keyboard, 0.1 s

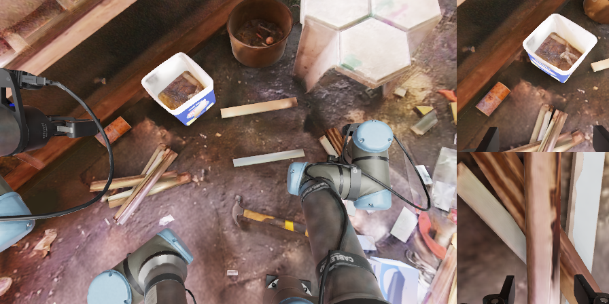R 332 865 183, 18 98 -2, 96 -18 -22, 60. L -353 493 217, 8 88 46, 99 -2 -13, 87. Camera 914, -6 96 28, 100 7 0

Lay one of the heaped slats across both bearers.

R> d1 f3 x1
